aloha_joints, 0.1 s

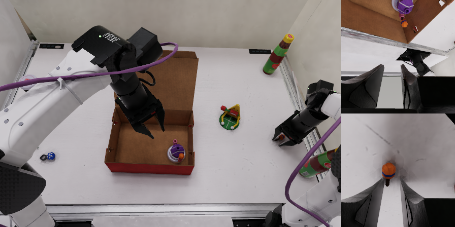R joints -24 106 67 -46 0 31, 295 -420 15, 8 -5 -100, -82 -57 -4, 27. L joints -39 108 114 -88 15 -71, 237 23 218, -6 -27 -96, 53 -83 20, 30. Camera -1 5 702, 51 -4 -86, -2 -100 4
[-0.676, 1.893, 1.992, -1.538, 0.255, -1.231, 0.34, -0.422, 1.858, 1.176, -0.795, 0.006, 0.543, 0.30]

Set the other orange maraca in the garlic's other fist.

[-0.676, 1.894, 1.992, -1.538, 0.254, -1.231, 0.35, -0.423, 1.858, 1.176, -0.795, 0.005, 0.543, 0.30]
